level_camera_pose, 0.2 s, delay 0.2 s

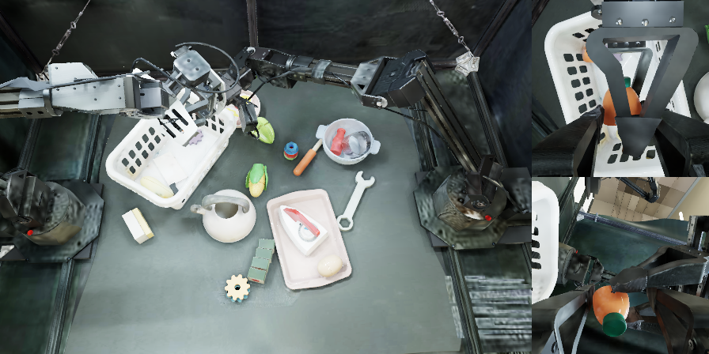R -193 634 426, -68 0 -73, 20 -96 -18, 52. L -191 631 436, 7 89 46, 71 28 -65, 29. Camera 862, -2 90 44, 100 2 0
R452658357432500427520404482052 L452658359507589546571528435029

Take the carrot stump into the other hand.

R452661360431501428518404481052 L452658359507589545570528435019
